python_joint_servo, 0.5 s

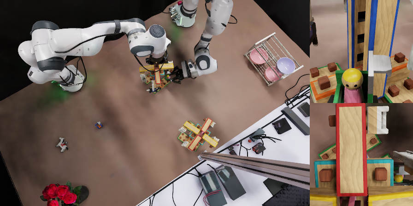R joints 24 22 42 -97 -16 112 -83, 314 31 286, 0 0 -100, 44 90 0, 6. L joints -10 35 -18 -123 -73 121 150, 365 106 75, -41 -81 -42, -90 43 4, 35. Camera 724 -233 1329, -19 12 -97, 53 85 0
right.servo_j([0.414, 0.381, 0.736, -1.697, -0.275, 1.962, -1.453])
right.gripper.move(0.006)
left.servo_j([-0.174, 0.613, -0.322, -2.143, -1.275, 2.107, 2.611])
left.gripper.move(0.035)

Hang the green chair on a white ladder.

right.gripper.move(0.000)
left.servo_j([-0.131, 0.586, -0.367, -2.205, -1.324, 2.137, 2.687])
left.gripper.move(0.000)
